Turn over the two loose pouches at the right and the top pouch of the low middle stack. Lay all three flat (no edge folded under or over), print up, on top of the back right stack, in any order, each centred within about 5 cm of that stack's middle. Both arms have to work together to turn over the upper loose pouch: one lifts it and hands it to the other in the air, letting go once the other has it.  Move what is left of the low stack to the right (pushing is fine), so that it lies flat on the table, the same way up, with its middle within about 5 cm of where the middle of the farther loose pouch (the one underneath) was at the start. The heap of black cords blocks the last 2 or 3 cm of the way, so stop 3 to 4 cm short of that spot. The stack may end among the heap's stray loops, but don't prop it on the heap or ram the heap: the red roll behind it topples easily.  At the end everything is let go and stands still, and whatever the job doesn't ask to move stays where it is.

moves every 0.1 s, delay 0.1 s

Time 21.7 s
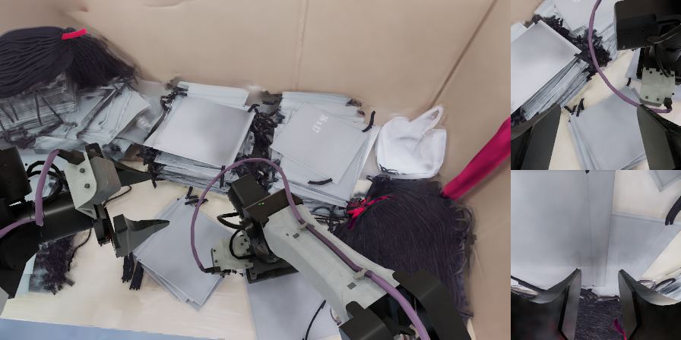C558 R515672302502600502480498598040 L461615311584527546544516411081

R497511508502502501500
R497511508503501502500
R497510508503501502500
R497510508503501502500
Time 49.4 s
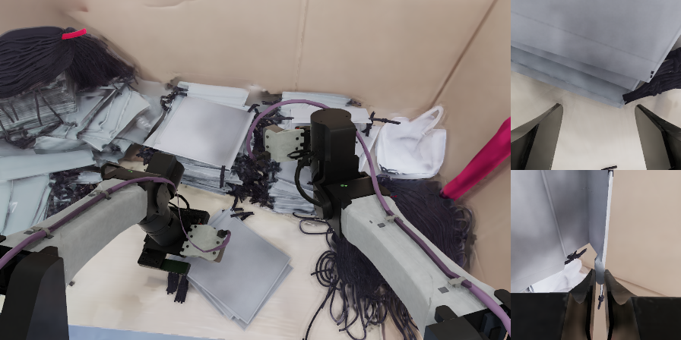C558 R541630356508544590498410544009 L457673308521597492473498404077

R496505472503501505492 L513497497500498496500
R497501478504502505492 L512497498500499496500
R497496489506502505492 L511497499501499496500
R498495496507502505492 L510497499501500496500
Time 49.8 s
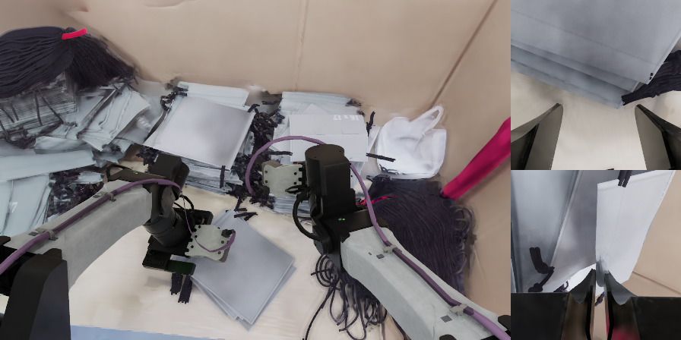C558 R541642343508553584498415553009 L458673308521597492475498403077

R498488502508501504492 L510497499501500496500
R498483505509501504492 L510496499500500496500
R498479508510501504492 L509497499500500496500
R498478508510501504492 L506498499
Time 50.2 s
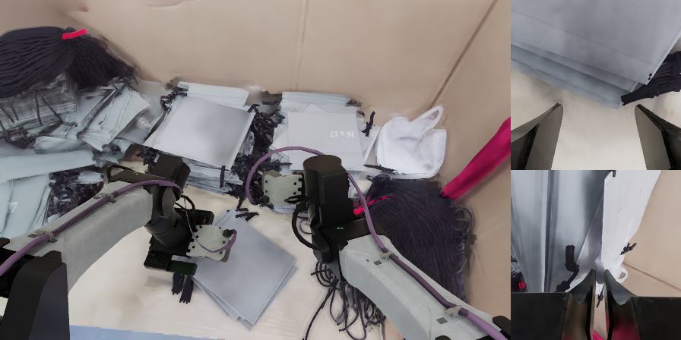C558 R541646341508555583499417556009 L459673307523597493475498403077

R498478509510501503492 L504498500
R498478509510501503492 L502499500
R498478508510500503492
R498478508510500503492
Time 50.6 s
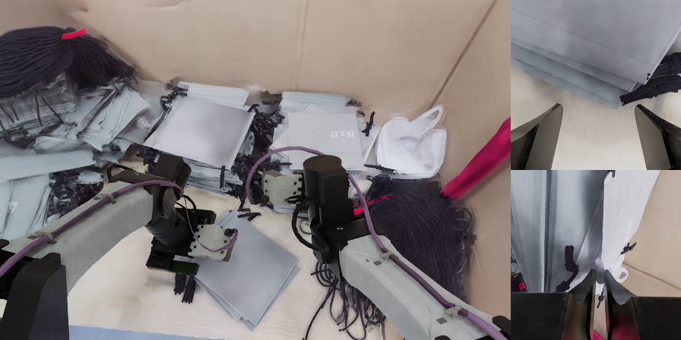C558 R541646341508555583500416555009 L461673307525597492475499403077

R498480507509500503492
R498481506507500502492
R499486504505500501492
R499492503503500501492
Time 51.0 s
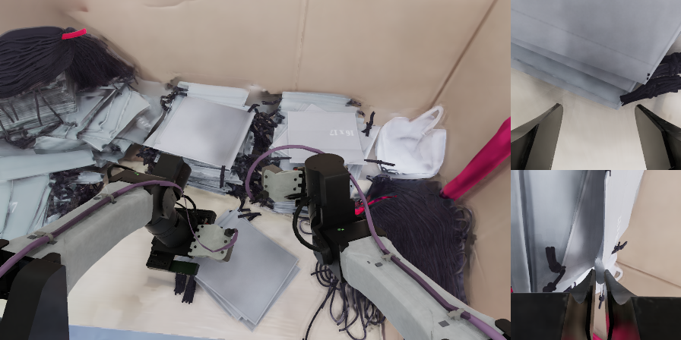C558 R540642342507550587502413550009 L461673307525597492475499403077

R499497502
hold
hold
hold
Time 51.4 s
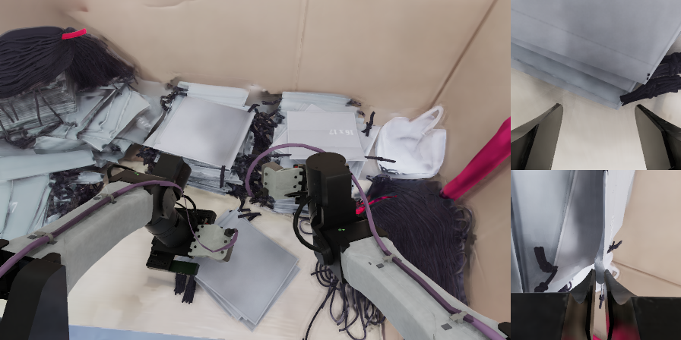C558 R540641343507548588503412548009 L461673307525597492475499403077

R500500500500500500514
R500500500500500500512
R499496496500500500510 L505500500
R499493492 L510500498
R499483480 L520500496
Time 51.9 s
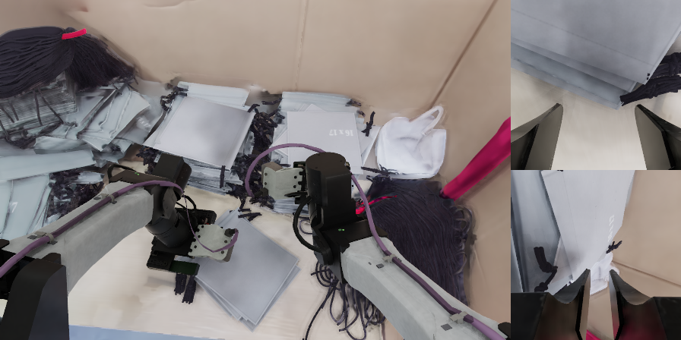C558 R540640343506547588503412547020 L461673307525597492475499403077

R501477469498501500500 L527500495
R509474456493505506500 L531500495
R517474449489509512500 L531500496
R528475443483515520500 L527500498
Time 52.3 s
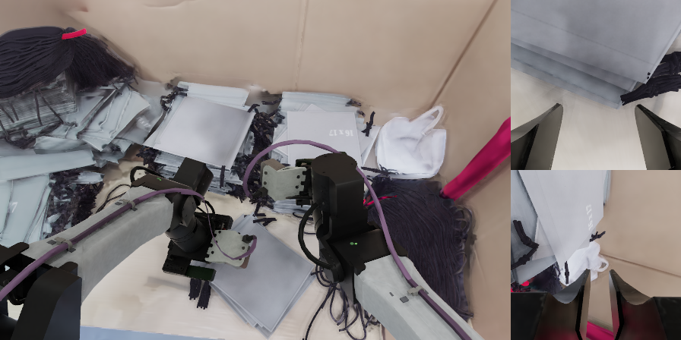C558 R539627335505543590508410543020 L470673304525597491472499404077

R535474440480518526500 L525500501501497500500
R539469440478520531500 L520500504501497500500
R539471436477521534500 L517501505501497500500
R532479434476518534500 L512502506501497501500
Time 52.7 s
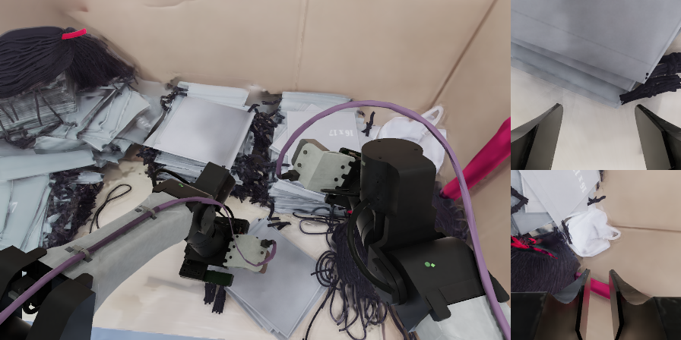C558 R550609321509551586537419544020 L478672302525596492473499404077

R527486434474516534500 L508504506
R516500445476511527500 L505505506
R506508457480506521500 L502505507
R496521472482501514500 L501505507
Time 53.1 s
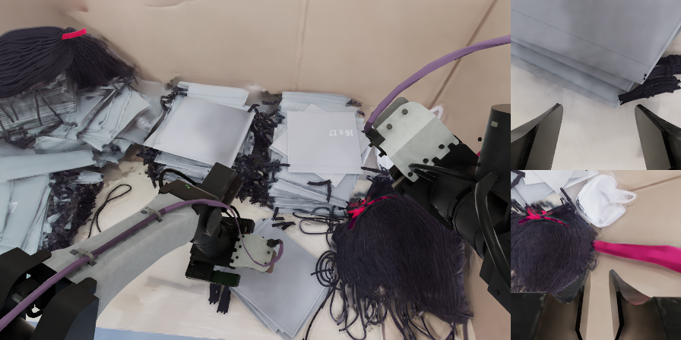C558 R562596307508562578566438542020 L480671302526596493474500403077

R494523481485499509500 L501505507
R496516489490499506500 L501505507
R498512494492499504500 L500506506
R499510496494500503500 L499506503
